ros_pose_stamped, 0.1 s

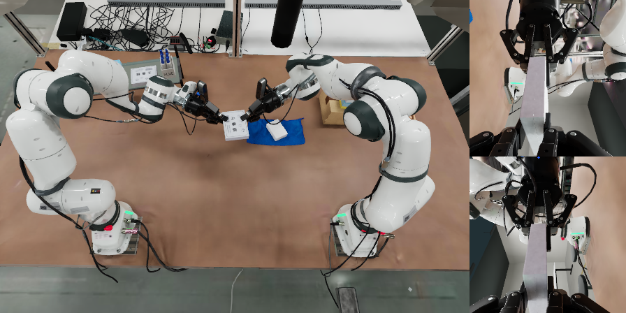R 361 -26 262, -60 80 -1, 0 -1 -100, 25. L 355 52 263, -47 -88 0, 0 0 100, 25. Camera -204 25 1159, 40 -2 -91, 1 -100 2
right_pose: {position: {x: 0.3609, y: -0.0261, z: 0.2622}, orientation: {x: -0.673, y: -0.224, z: 0.224, w: 0.669}}
right_gripper: {position: 0.0248}
left_pose: {position: {x: 0.3547, y: 0.0520, z: 0.2629}, orientation: {x: 0.686, y: -0.172, z: -0.169, w: 0.687}}
left_gripper: {position: 0.0247}

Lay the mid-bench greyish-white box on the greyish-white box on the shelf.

right_gripper: {position: 0.0653}
left_gripper: {position: 0.0001}
